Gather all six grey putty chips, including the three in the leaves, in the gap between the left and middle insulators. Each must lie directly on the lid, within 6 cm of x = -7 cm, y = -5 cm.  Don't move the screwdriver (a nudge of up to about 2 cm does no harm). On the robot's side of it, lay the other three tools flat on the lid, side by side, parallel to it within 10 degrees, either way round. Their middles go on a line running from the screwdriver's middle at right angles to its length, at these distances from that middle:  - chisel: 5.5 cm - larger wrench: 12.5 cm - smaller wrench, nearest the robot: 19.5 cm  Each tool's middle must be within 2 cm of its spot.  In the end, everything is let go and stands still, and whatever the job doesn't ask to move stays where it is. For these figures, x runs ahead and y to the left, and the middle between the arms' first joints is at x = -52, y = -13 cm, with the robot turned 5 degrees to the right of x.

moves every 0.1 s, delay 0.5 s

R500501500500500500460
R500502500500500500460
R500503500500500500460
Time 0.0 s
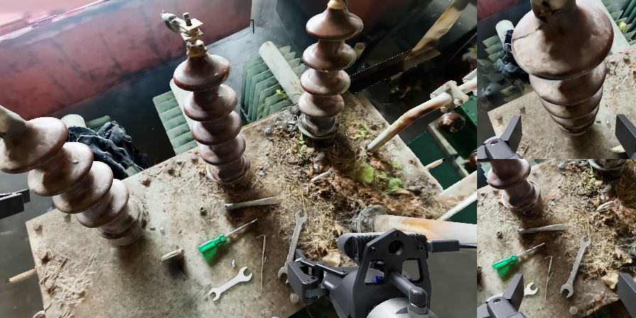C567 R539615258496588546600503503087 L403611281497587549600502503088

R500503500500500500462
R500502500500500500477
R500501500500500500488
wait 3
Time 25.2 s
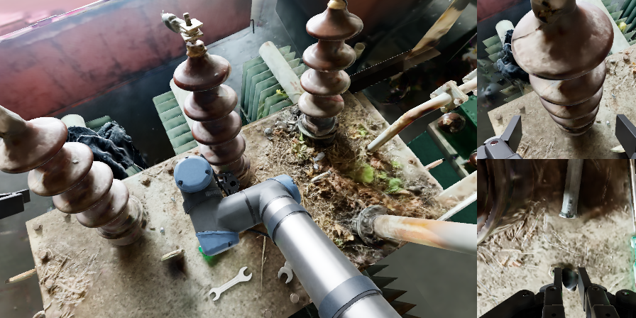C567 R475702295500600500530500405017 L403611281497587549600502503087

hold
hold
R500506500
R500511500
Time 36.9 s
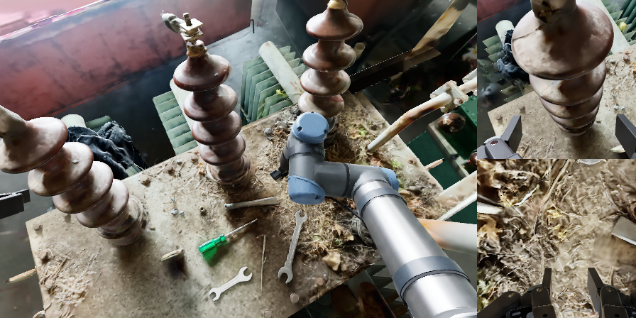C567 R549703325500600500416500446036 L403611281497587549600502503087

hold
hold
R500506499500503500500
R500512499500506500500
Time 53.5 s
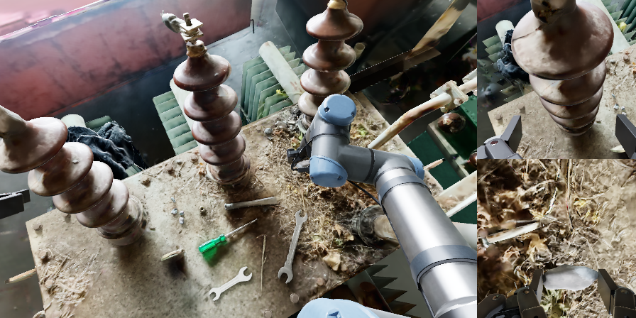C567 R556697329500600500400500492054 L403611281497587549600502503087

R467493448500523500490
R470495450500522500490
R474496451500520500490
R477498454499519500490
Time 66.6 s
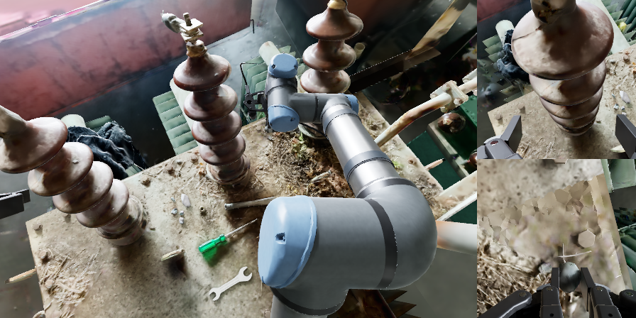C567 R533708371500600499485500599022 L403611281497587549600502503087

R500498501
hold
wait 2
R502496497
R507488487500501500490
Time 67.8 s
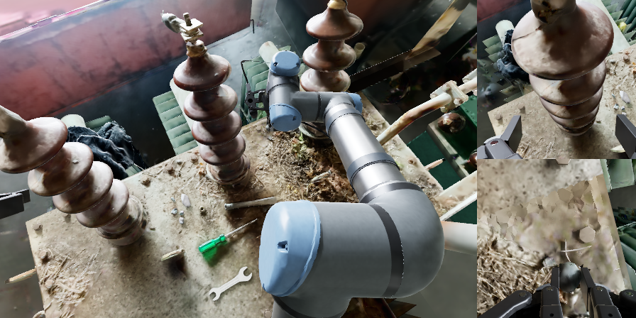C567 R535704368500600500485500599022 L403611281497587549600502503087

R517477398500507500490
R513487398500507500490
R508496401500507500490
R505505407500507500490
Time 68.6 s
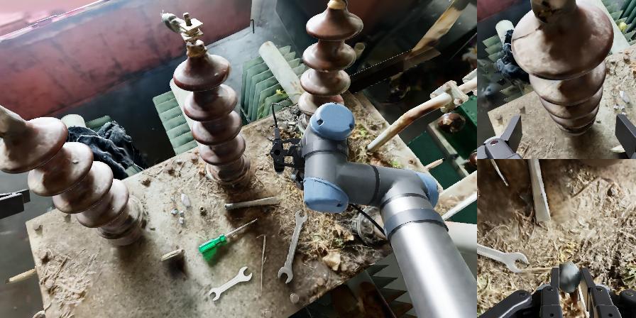C567 R548682309500600500501500600022 L403611281497587549600502503087

R499506486
R500502496
R500502499
hold
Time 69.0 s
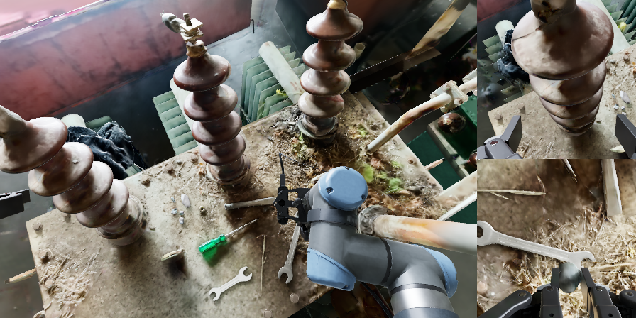C567 R548686281500600500508500600022 L403611281497587549600502503087

hold
hold
hold
R496500504
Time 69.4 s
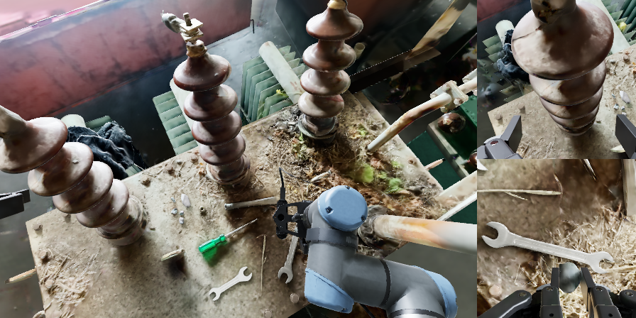C567 R548687275500600500509500600022 L403611281497587549600502503087

R485500513500496500490
R466501526500491500490
R444504537500485500490
R423510541500482500490
R404517539500480500490
R389524530500479500490
R380531518500479500490
R381535504500480500490
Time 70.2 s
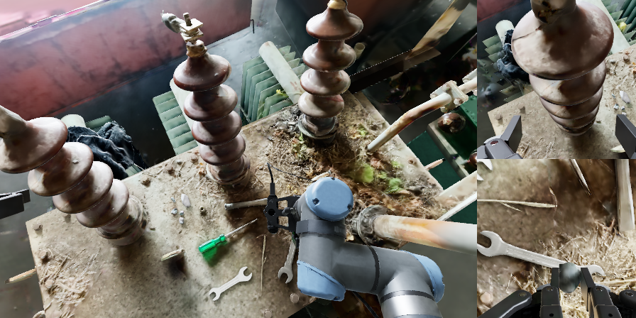C567 R540688281500600500501500600022 L403611281497587549600502503087

R393535493500483500490
R415530487500487500490
R445520489501492500490
R475509494501496500490
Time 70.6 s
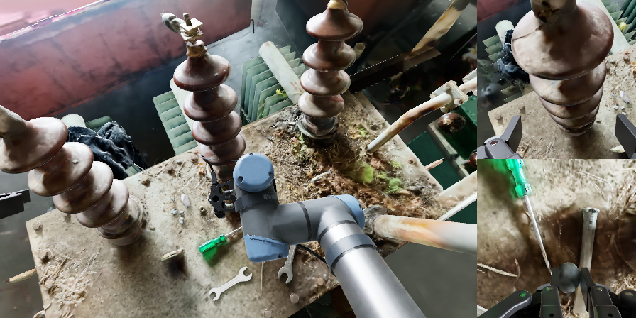C567 R505695293500600499476501597022 L403611281497587549600502503087

R494502499
hold
hold
hold
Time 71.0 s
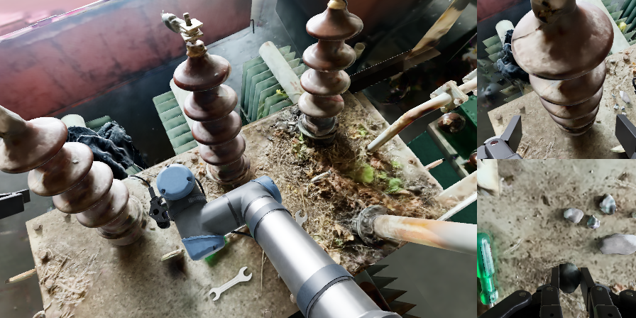C567 R469707292500600499457501590022 L403611281497587549600502503087

hold
R499506501
R499511501
R500510500
R501510499
R500510499
R500512499
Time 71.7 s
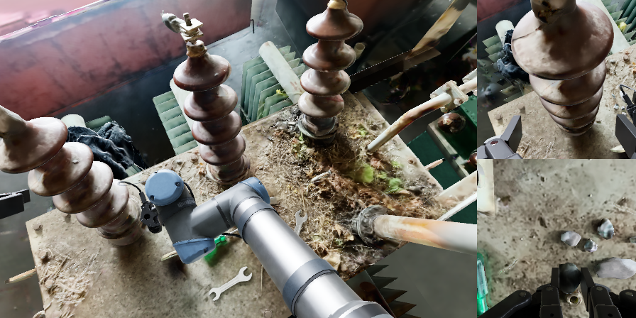C567 R466708291500600500455500589022 L403611281497587549600502503087

R500509499
R500508499
R500505499
R500503499
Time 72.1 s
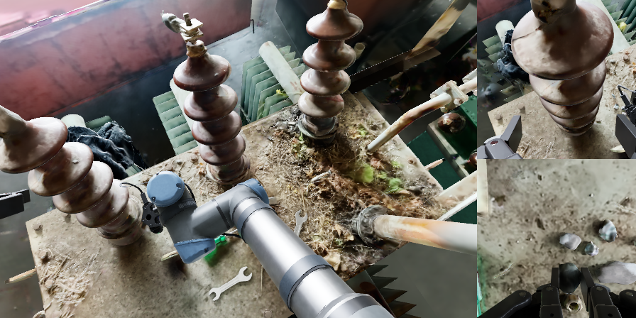C567 R465712291500600500455500589022 L403611281497587549600502503087

R500501499499500500514
R500501499499500500512
R500501499499500500512
R500500500500500500509
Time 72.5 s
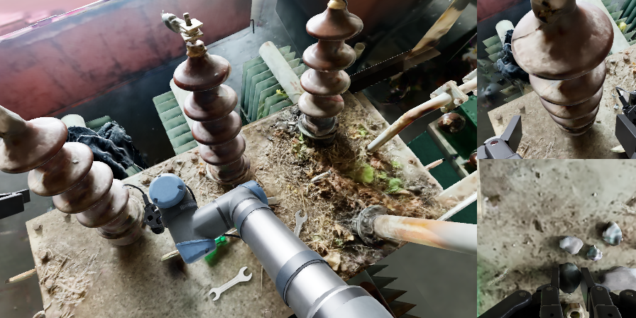C567 R465715291500600500455500589022 L403611281497587549600502503087

R500494500
R500488500
R500483500
R500481501
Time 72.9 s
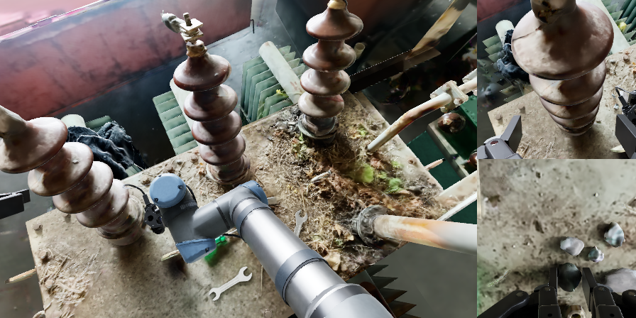C567 R465716291500600500455500589030 L403611281497587549600502503087

R500481501
R500487501
R499494501
hold
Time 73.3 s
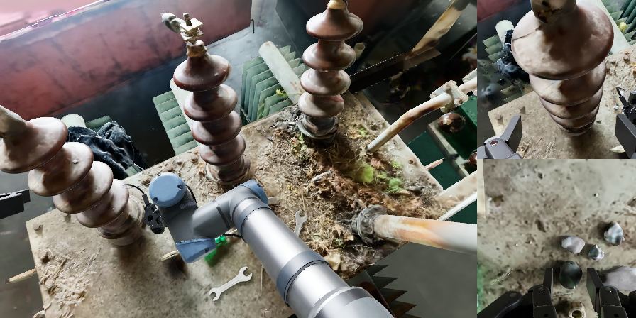C567 R466714290500600499455501589034 L403611281497587549600502503087

hold
hold
hold
R516493502
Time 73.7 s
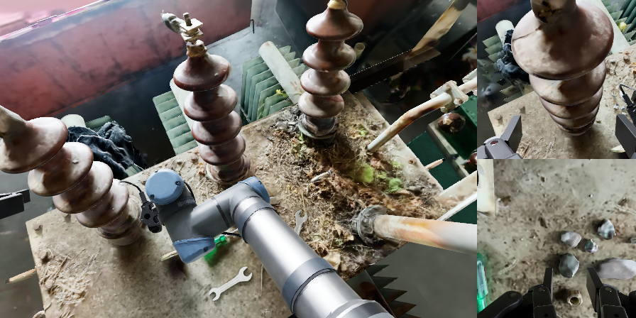C567 R466708291500600499455501589034 L403611281497587549600502503087

R555480505500502500500
R601468501500503500500
R624465490500504500500
R614473478500504500500
R578484478500503500500
R536494487
R509499496
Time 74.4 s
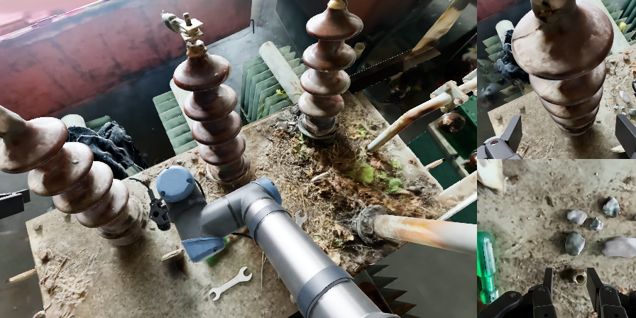C567 R477704292500600500456500590034 L403611281497587549600502503087

hold
hold
hold
R501504503498502503500
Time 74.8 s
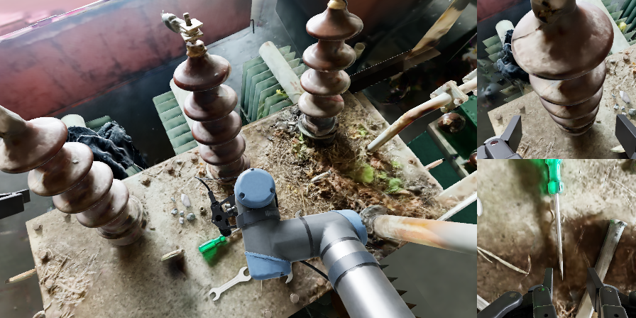C567 R513695286500600500460500592034 L403611281497587549600502503087

R501512514495508511500
R502520529492514521500
R505521542492519527500
R508516545494519527500
R509509535497515520500
R505503518499507510500
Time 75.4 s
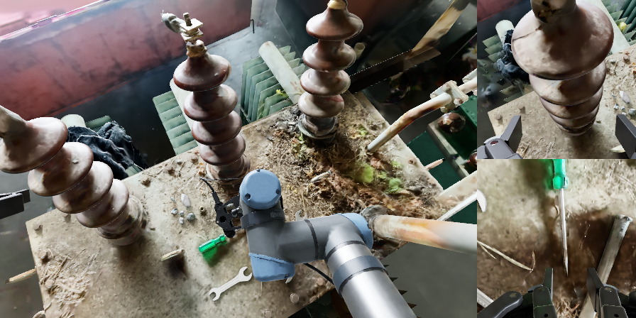C567 R514696286498600498462501592034 L403611281497587549600502503087

R502500506
hold
hold
hold
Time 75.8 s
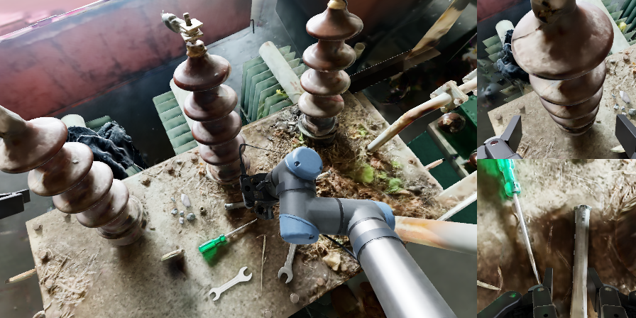C567 R516703299466594493482501598034 L403611281497587549600502503087

R500506501
R500512500
R500514499
R500514498
R500515499
R500517500
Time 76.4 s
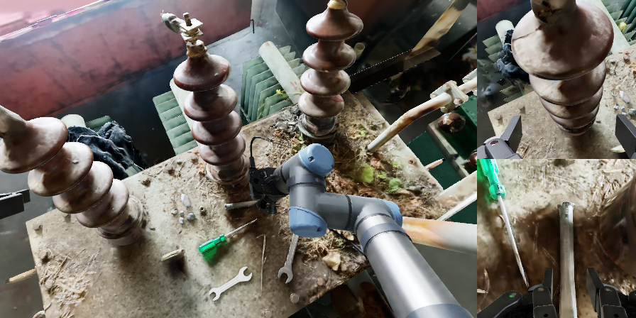C567 R517703302461592494486500599034 L403611281497587549600502503087

R500515500
R500512499
R500510499
R500507499
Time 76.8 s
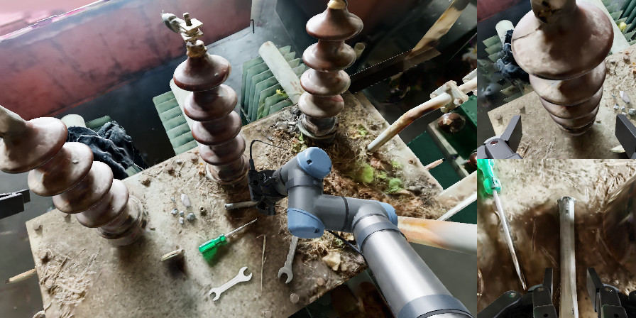C567 R517708301461592494486500599034 L403611281497587549600502503087

R500505500
R500502499500500500465
R500501499500500500465
R500500499500500500465
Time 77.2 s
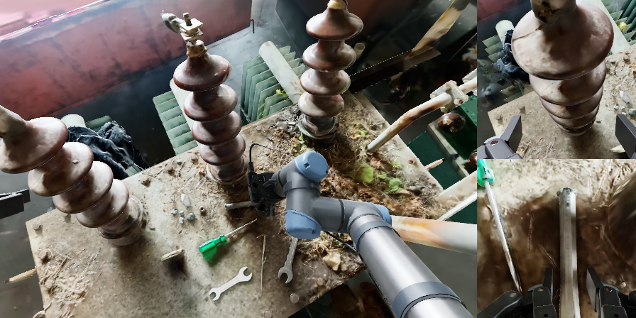C567 R517713301461592494486500599034 L403611281497587549600502503087

R500500500500500500479
R500500500500500500482
R500500500500500500482
R500494500500500500482
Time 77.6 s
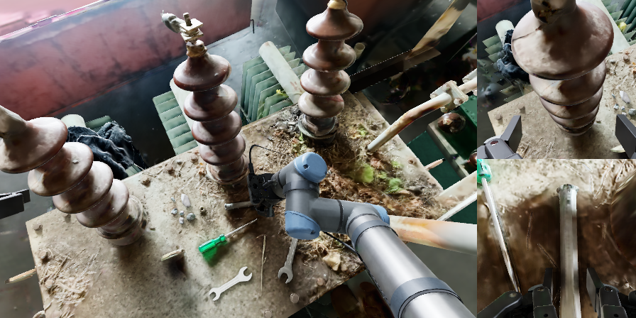C567 R517715301461592494486500599027 L403611281497587549600502503087

R500488500
R500483500
R500482501
R500482501
R500482502
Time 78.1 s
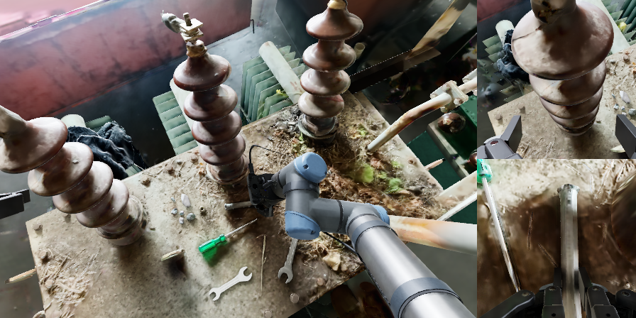C567 R517714301461592494486501599018 L403611281497587549600502503087

R500483501
R500482501
R500486501
R500492502
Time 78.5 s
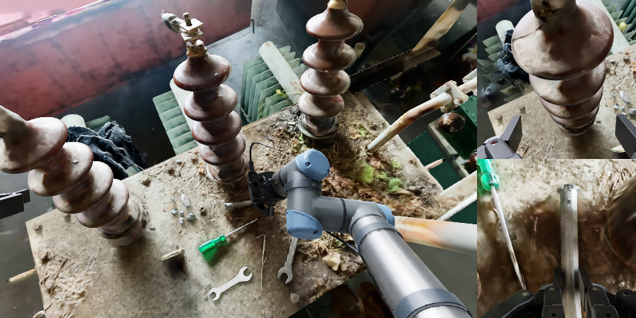C567 R517709301461592494486501599018 L403611281497587549600502503087

R500498501
hold
hold
R491501479501494500490
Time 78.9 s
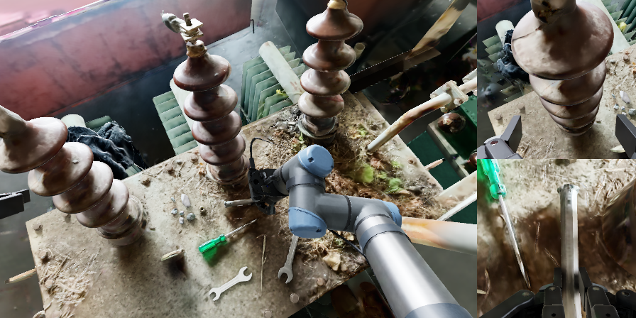C567 R517703301461592494486501599018 L403611281497587549600502503087

R473507429501481500490
R461514383500469500490
R468515389500471500490
R486509439500484500490
R497504482500496500490
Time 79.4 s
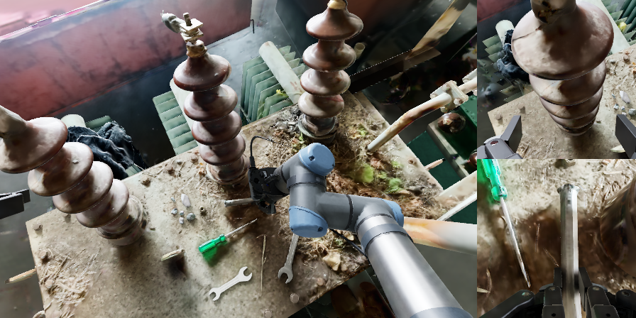C567 R517702301461592494485500599018 L403611281497587549600502503087

hold
hold
hold
hold
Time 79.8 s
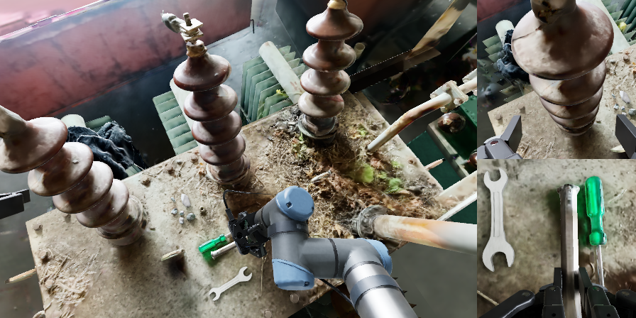C567 R505706268465592483456500590018 L403611281497587549600502503087

R500506500
R500512500
R500517500
R500517500
R500512500
R500507500
R500505500
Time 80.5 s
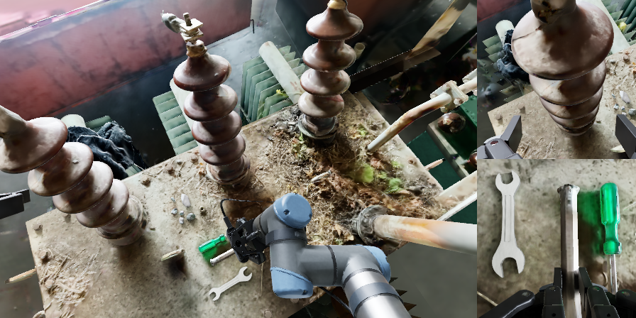C567 R505708265465592482454500589018 L403611281497587549600502503087

R500504500
R500503499
R500501500500500500514
R500500500500500500511
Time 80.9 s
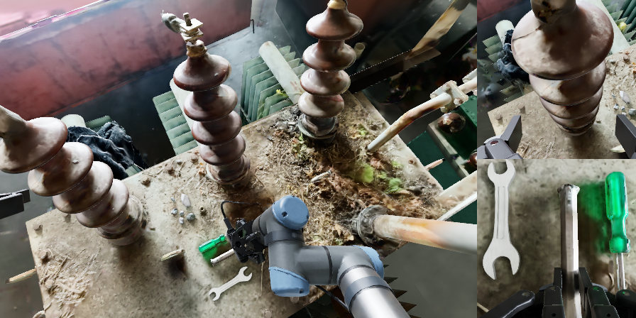C567 R505713265465592482454500589018 L403611281497587549600502503087

R500500500500500500511
R500499500500500500506
R500494500
R500488500
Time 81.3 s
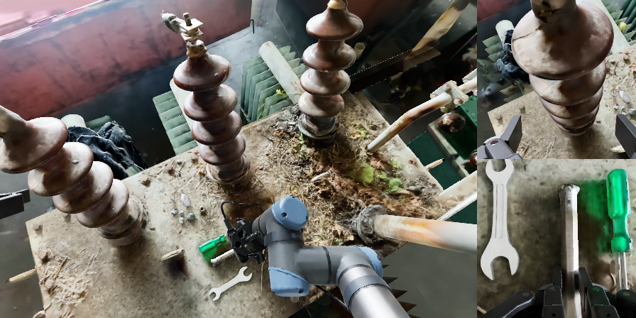C567 R505714265465592482454500589018 L403611281497587549600502503087

R500483501500500500504
R500483501
R500483501
R500483500
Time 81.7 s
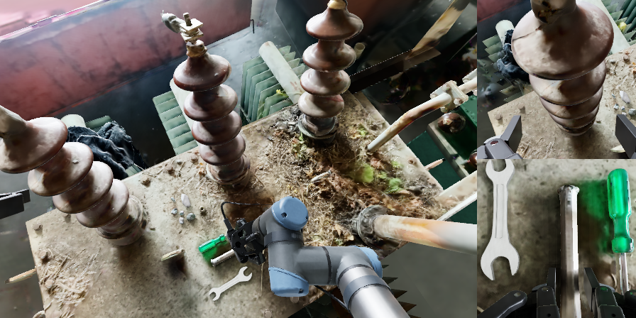C567 R505714265465592482454500589029 L403611281497587549600502503087

R500483500
R500483500
R500487500
R500493500
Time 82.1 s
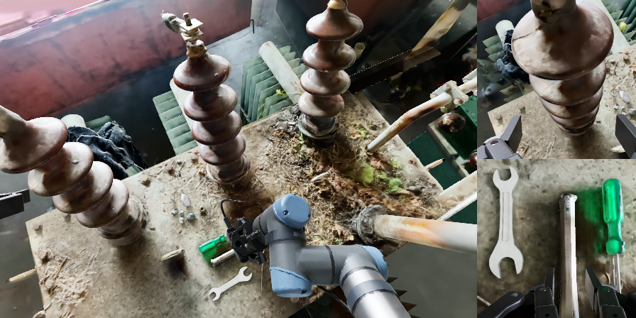C567 R505709265465592482454500589032 L403611281497587549600502503087

hold
hold
hold
R498501497500500498500
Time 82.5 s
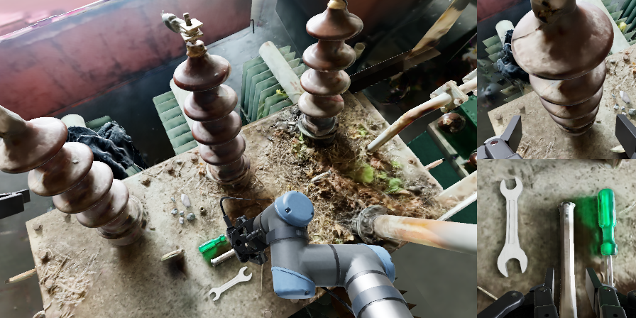C567 R505703265465592482454500589032 L403611281497587549600502503087

R494505486501499494500
R490510472502498488500
R488514460504497483500
R488514456507498481500
R490512457511499481500
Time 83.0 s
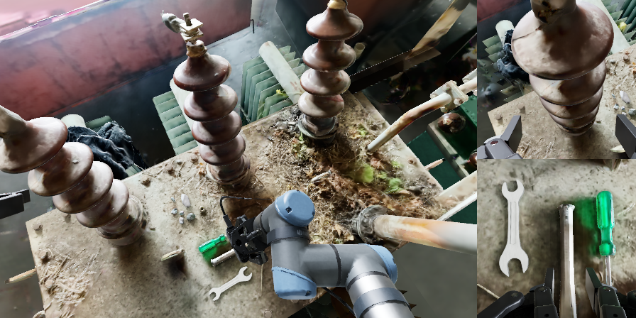C567 R505702265465592482454500589032 L403611281497587549600502503087

R493509462512500485500
R496505470511500489500
R498503481508500493500
R500501491504500497500
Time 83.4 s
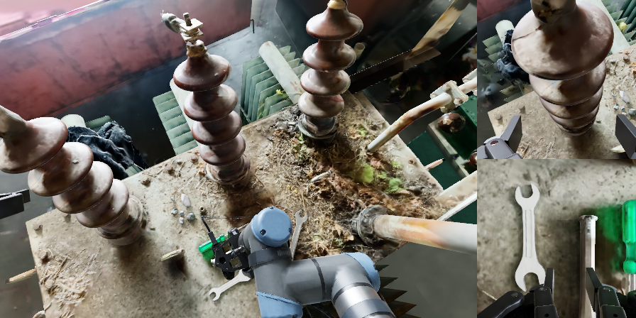C567 R502705255480597484453505588032 L403611281497587549600502503087

R500501498
hold
hold
hold
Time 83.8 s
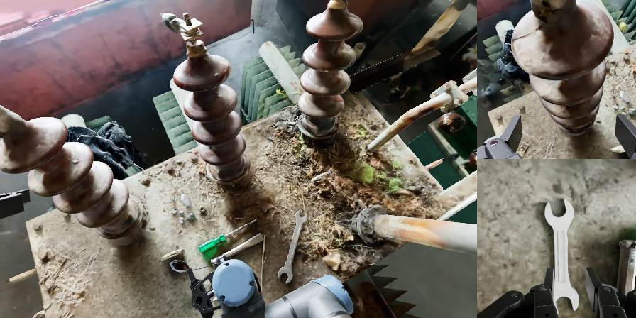C567 R499708242498600498453501588032 L403611281497587549600502503087

hold
R501506499
R501512499
R501511499
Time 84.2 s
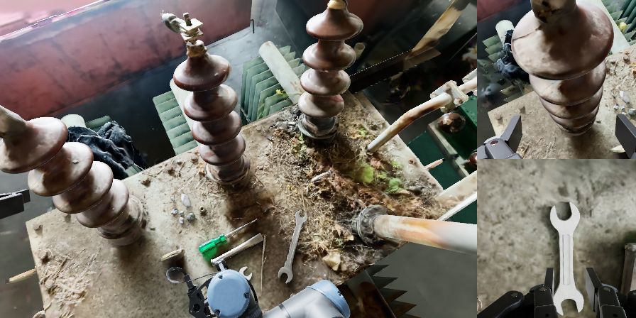C567 R499708241500600500453500588032 L403611281497587549600502503087

R500510499
R500510500
R500509499
R501508500
R501507500
R501507500
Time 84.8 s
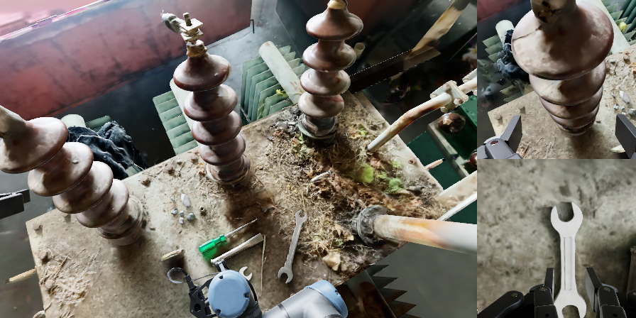C567 R499711241500600500453500588032 L403611281497587549600502503087

R500505500
R500502500500500500467
R500501500500500500467
R500500499500500500467
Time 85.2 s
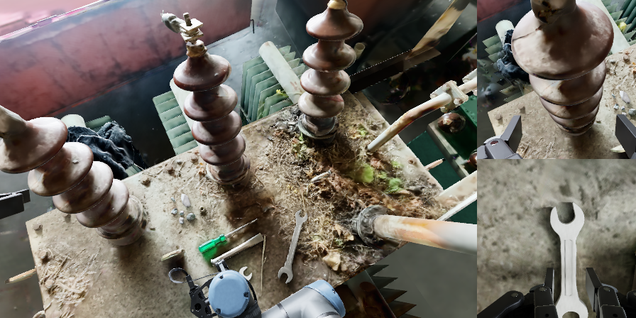C567 R499714241500600500453500588032 L403611281497587549600502503087

R500500499500500500481
R500500499500500500483
R501500500500500500483
R501494500500500500483
